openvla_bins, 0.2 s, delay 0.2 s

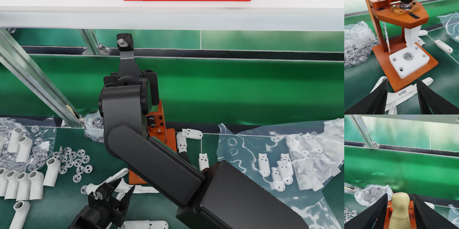R -80 -77 528, -3 -35 94, 100 -7 0, 38. L -130 199 640, 43 -49 75, 88 41 -24, 42. Camera 764, -4 -43 -90

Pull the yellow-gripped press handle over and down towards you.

129 129 129 127 128 128 85 127 128 127 128 128 128 112
